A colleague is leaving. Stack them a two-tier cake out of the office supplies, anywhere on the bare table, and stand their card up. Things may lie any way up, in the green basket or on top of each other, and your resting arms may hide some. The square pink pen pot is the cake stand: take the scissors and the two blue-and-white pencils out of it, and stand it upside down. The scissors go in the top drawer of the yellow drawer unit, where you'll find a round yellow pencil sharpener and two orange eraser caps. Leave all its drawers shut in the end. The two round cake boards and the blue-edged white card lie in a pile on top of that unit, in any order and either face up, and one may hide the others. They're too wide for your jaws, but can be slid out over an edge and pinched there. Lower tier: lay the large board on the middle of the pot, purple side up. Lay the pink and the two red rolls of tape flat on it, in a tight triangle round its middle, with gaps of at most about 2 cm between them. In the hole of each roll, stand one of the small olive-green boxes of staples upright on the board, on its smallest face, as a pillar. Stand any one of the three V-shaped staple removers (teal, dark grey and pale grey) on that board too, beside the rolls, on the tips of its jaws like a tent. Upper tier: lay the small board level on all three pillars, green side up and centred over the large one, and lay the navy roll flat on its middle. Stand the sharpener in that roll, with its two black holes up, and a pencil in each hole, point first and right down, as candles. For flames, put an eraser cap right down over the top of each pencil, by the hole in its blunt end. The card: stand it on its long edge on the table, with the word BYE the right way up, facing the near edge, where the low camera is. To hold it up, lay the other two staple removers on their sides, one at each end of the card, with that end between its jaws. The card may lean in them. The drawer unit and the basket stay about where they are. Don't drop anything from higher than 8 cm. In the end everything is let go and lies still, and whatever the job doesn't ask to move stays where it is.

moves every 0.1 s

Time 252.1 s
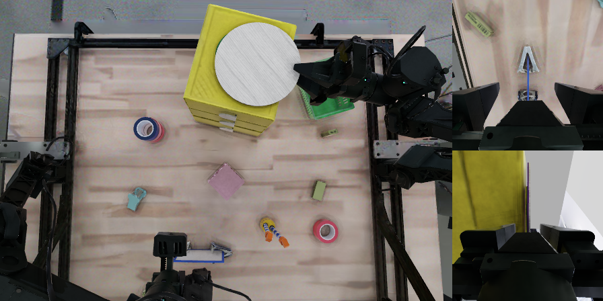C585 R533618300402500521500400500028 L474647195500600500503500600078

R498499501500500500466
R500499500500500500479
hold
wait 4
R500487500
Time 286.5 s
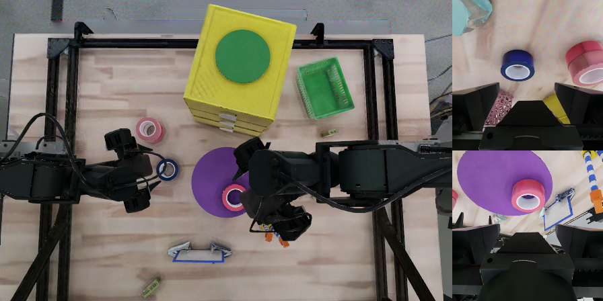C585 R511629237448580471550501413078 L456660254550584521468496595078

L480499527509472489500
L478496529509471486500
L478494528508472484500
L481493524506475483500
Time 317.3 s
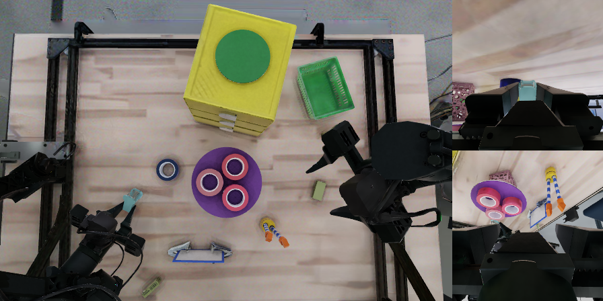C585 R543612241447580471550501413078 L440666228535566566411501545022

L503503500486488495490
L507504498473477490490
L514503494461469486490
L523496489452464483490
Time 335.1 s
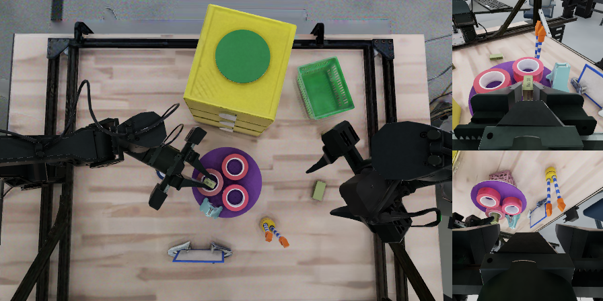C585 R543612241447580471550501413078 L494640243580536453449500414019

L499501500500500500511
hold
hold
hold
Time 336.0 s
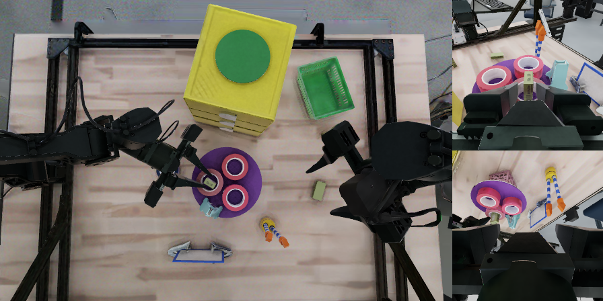C585 R543612241447580471550501413078 L492639244580536453449500414025

L494497503
L493497504
L495498503
L494495503
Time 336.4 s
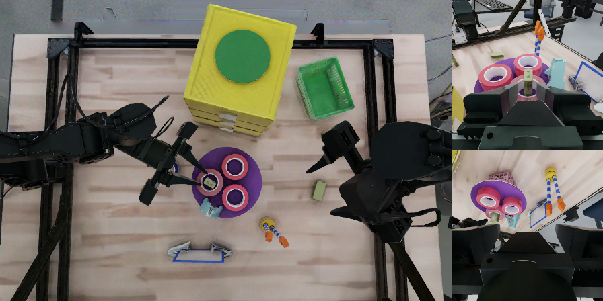C585 R543612241447580471550501413078 L489638245580536453449500414025

L493491504
L495487503500500501540
L498486500500500501540
L499488499500500500540
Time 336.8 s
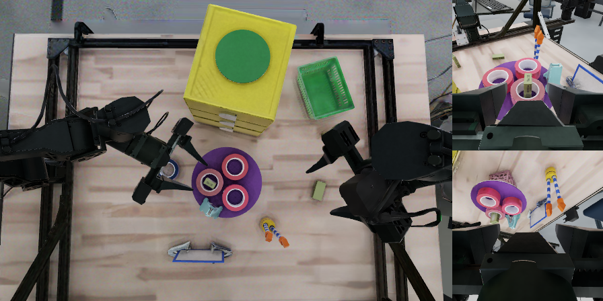C585 R543612241447580471550501413078 L488634246580537453449499414062

L500494500500500499523
L500497500500500500511
hold
hold
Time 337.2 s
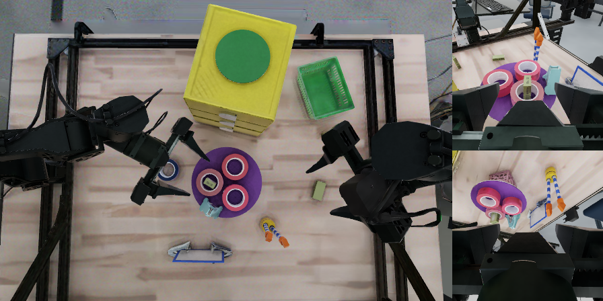C585 R543612241447580471550501413078 L488633246580537453449499414078

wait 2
R500503501501499499500
R500511502502497498500
R500523503504493497500
R502535504505490497500
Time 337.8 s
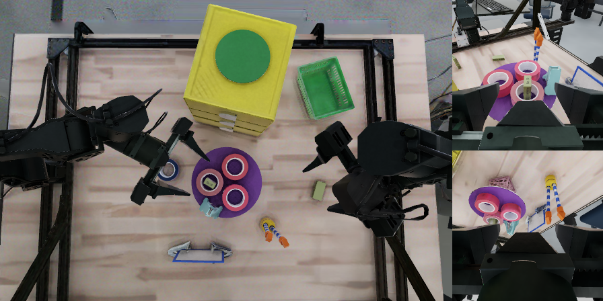C585 R544618242451582471555503417078 L488632246580537453449499414078

R505544505506487496500
R508551505506484495500
R512555504505482495500
R517558503503481496500
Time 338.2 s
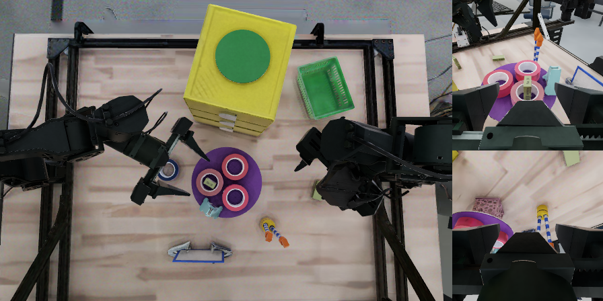C585 R548638244463587466573504431078 L488632246580537453449499414078

R522557502502481496500
R527555500502481497500
R529551498501482498500
R530546496499483498500
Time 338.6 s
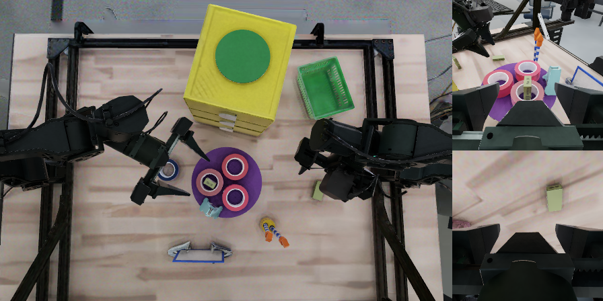C585 R559659244476588459588502452078 L488632246580537453449499414078

R528538495498485499500
R525530494499488499500
R520522495499491500500
R512512497499495500500
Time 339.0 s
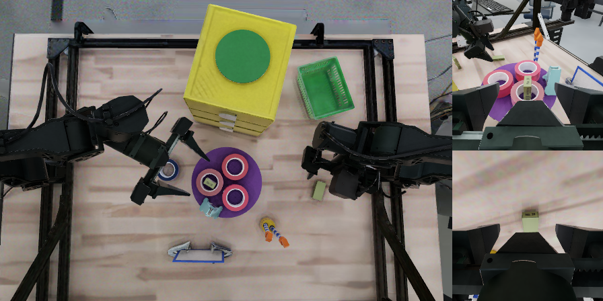C585 R568669242483587454594500466078 L488632246580537453449499414078

R505505499
hold
hold
hold
hold
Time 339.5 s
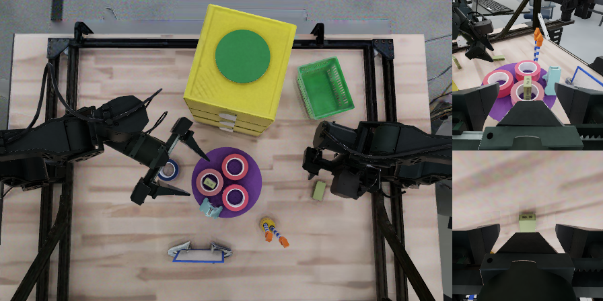C585 R569670242484587454594500467078 L488632246580537453449499414078

R500505497500500500469
R498510495500500500469
R498512494500500500480
R498511494
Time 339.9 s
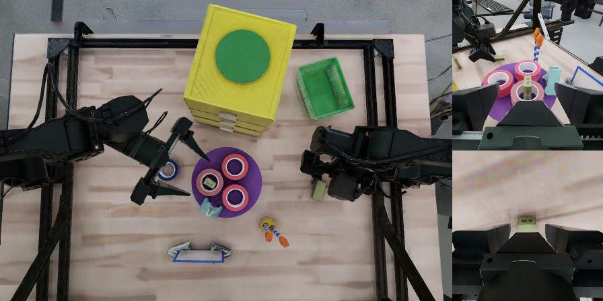C585 R568674240484587454594500467048 L488632246580537453449499414078

R499506496
R499502499
R500500500500500500463
R501500500500500500463
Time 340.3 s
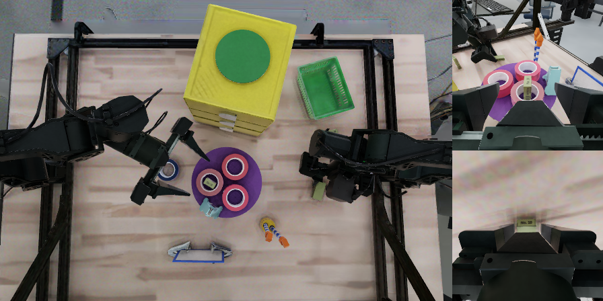C585 R568675239484587454594500467030 L488632246580537453449499414078

R500500501500500500476
R500500500500500500488
R500500500500500500488
R500500500500500500488
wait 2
R500491500
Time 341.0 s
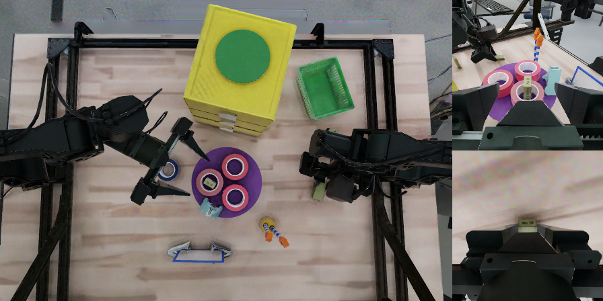C585 R568674239484587454594500467025 L488632246580537453449499414078

R500481500
R500477500
R501479500
R500487500
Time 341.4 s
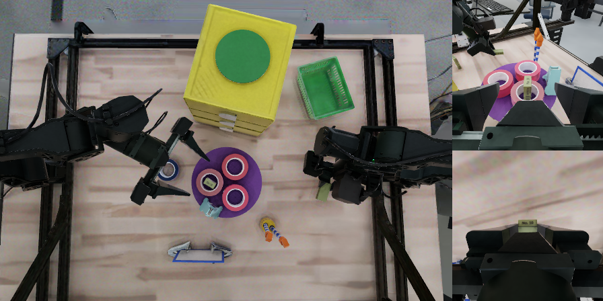C585 R569667239484587454594500467025 L488632246580537453449499414078

R499495500
hold
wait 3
R498500502502498502490
R491498506508492507490
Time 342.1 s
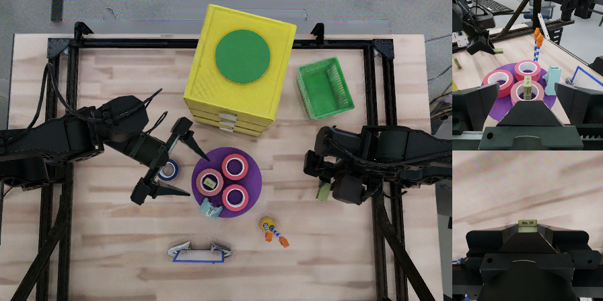C585 R568666240483588455595502469025 L488632246580537453449499414078

R480494511517484513490
R468488516525477520490
R459481517531473524490
R453472516535472526490
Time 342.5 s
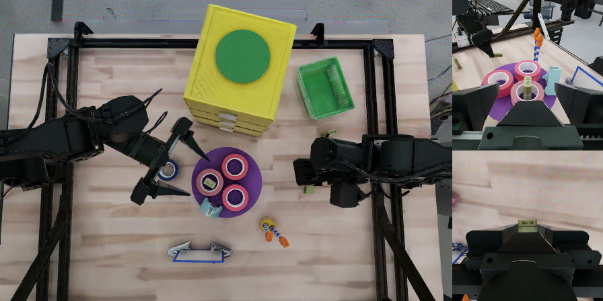C585 R554661246468592479594534507025 L488632246580537453449499414078

R450461512537472526490
R451453508537474526490
R456447504536478524490
R463446500533482522490
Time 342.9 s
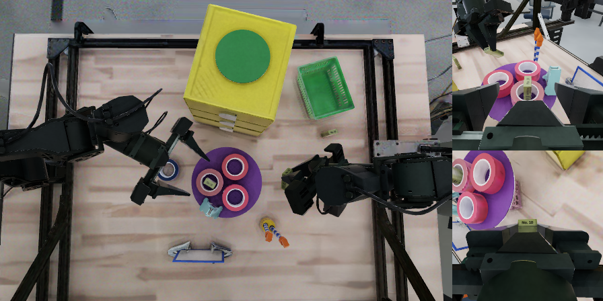C585 R535643248440580505567546558025 L488632246580537453449499414078

R471450497527487518490
R480460497521491514490
R489474497513495508490
R496489499505498503490
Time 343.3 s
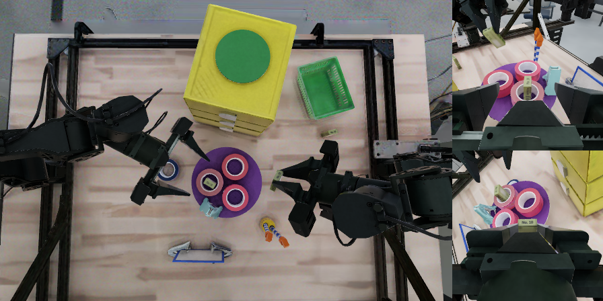C585 R527629247426566515551540576025 L488632246580537453449499414078

R499498500
hold
hold
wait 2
R493500503505500501490
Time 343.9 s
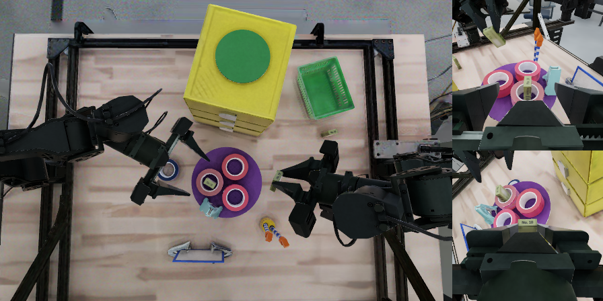C585 R527630247426566515551539577025 L488632246580537453449499414078

R477500508515500502490
R459500513527501502490
R452501515533502501490
R458503513530503500490
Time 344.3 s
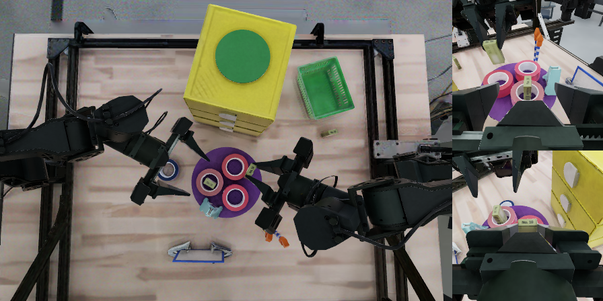C585 R512630252425554537550511586025 L488632246580537453449499414078

R473504508521502499490
R489502503509501499490
R497500501
hold
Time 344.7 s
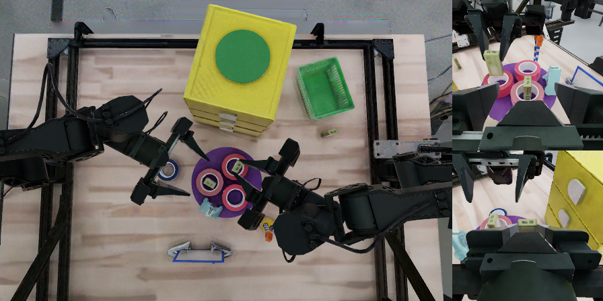C585 R507631253426550545551499586025 L488632246580537453449499414078

hold
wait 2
R499503500
R498507501500500501490
R499513500
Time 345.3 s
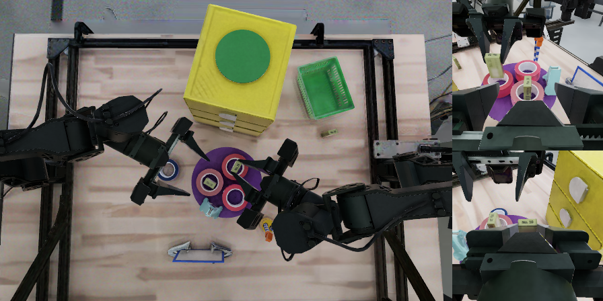C585 R506633253425549545551500586025 L488632246580537453449499414078

R500516500
R500516500
R500514500
R500510500
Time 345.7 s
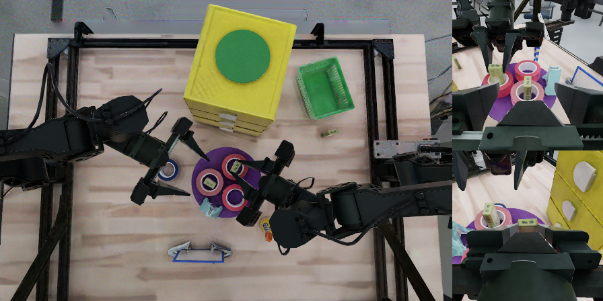C585 R506639253425549545551500586025 L488632246580537453449499414078

R500506500
R500504500501500500514
R500502500501500500514
R500500501500500500511
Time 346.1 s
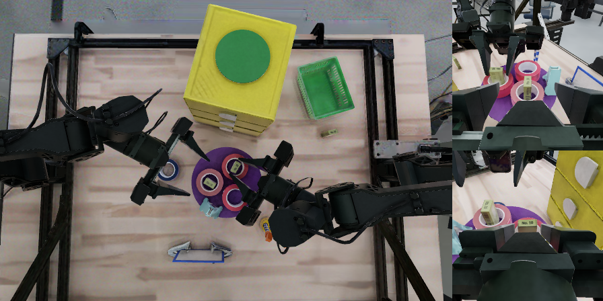C585 R506640253425548545551500586036 L488632246580537453449499414078

hold
hold
hold
hold
R505498497
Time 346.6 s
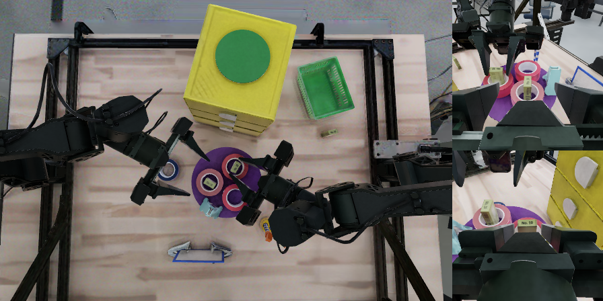C585 R507640253425549545551500586037 L488632246580537453449499414078

R508495494
R510493494
R511493494
R507485497
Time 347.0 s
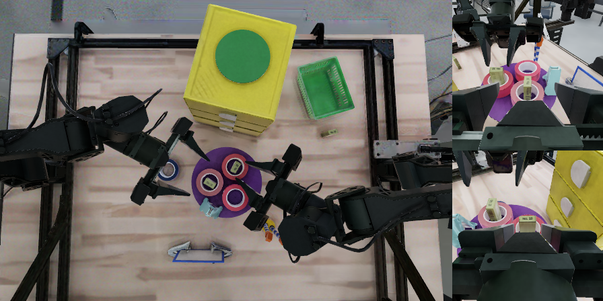C585 R510637251425549545551500586037 L488632246580537453449499414078

R503477499
R501476501500500500540
R501479500500500500540
R500488500500500500529
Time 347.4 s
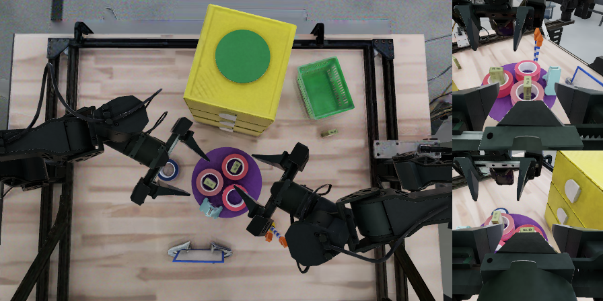C585 R510628251425549545551500586073 L488632246580537453449499414078

R500496500500500500510
hold
hold
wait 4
R512500504498503500500
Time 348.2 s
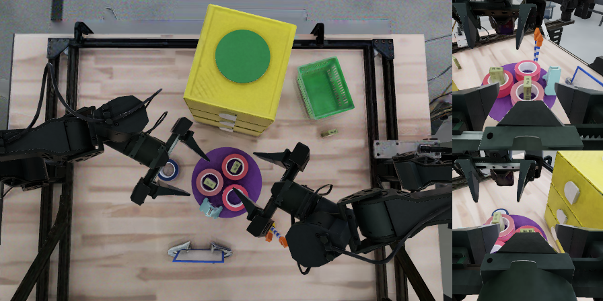C585 R511628251425549545551500586078 L488632246580537453449499414078

R525501507496505499500
R534504510495507498500
R535506512494508498500
R535508513494508498500
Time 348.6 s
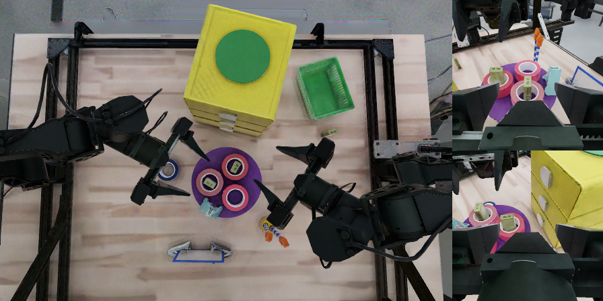C585 R524629255431553549559504580078 L488632246580537453449499414078

R521505508497505499500
R518511511496505497500
R521516516494507495500
R525521520493509493500
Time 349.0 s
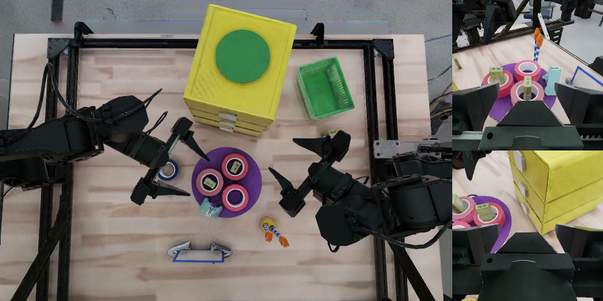C585 R533634261438560551567506574078 L488632246580537453449499414078

R524522519492509494500
R524523518492509493500
R522520515493508494500
R523520514492509494500
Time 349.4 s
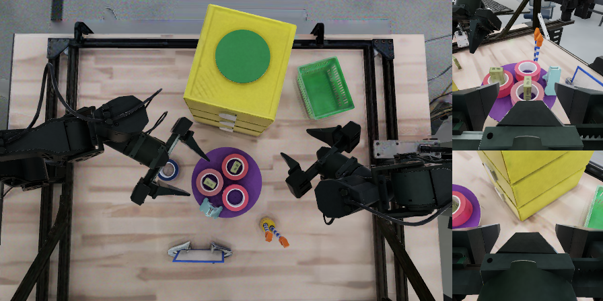C585 R542642268451570552576506564078 L488632246580537453449499414078

R526521514491510493500
R523518511493509494500
R524517509493509495500
R527518509491511494500
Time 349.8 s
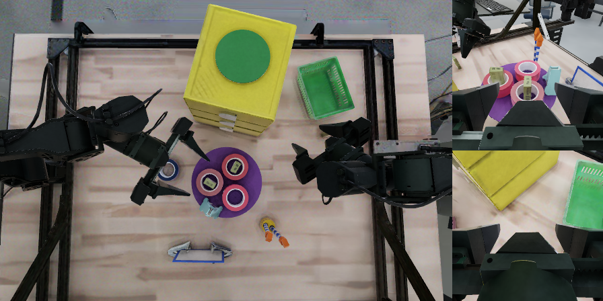C585 R552649273464579550585505553078 L488632246580537453449499414078

R523515508493509495500
R524514506493509495500
R526516505492511495500
R523514504493510495500
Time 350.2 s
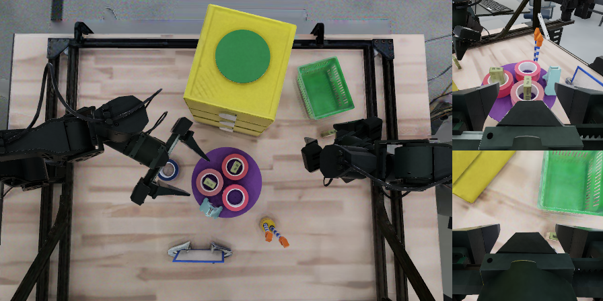C585 R562655275477586545592504539078 L488632246580537453449499414078

R520511501494508496500
R517508501495507497500
R516509500495507497500
R513507500496505497500
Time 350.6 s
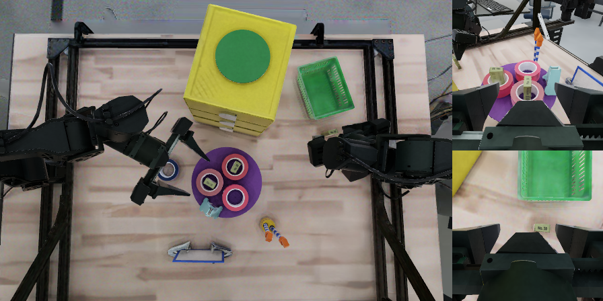C585 R569658275486590541595502530078 L488632246580537453449499414078

R511506501497504498500
R506503500498503499500
R505503499498502499500
R505502499498502499500
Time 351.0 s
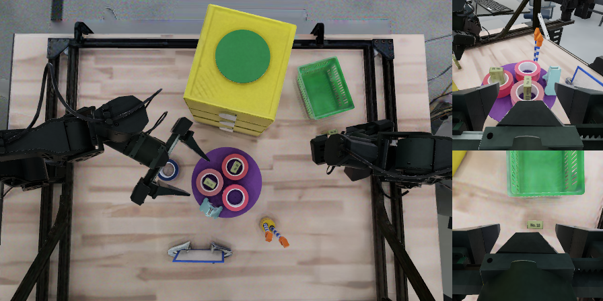C585 R572660275489591539597501526078 L488632246580537453449499414078

R506502500498502499500
R505502500499502499500
R504502500499502499500
R505502499498502499500
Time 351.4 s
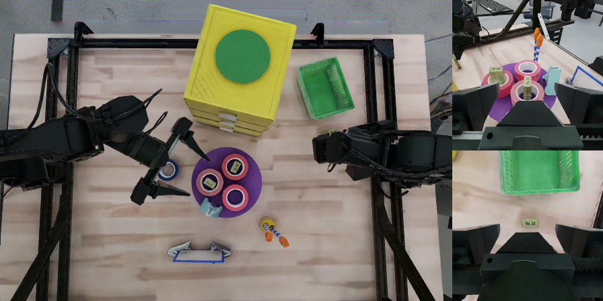C585 R574660275491592537597500524078 L488632246580537453449499414078

R505502499
R503502499
hold
hold
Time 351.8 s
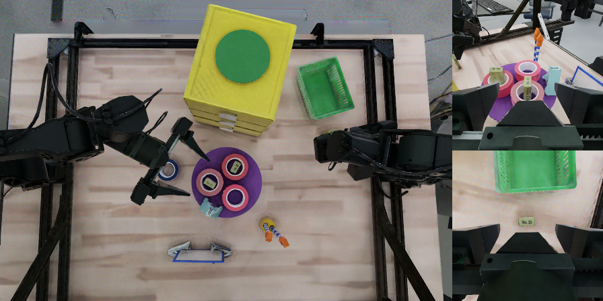C585 R575661275492593536597499523078 L488632246580537453449499414078

hold
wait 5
R499506503500501500469
R498512505500501500469
R498515507500501500480
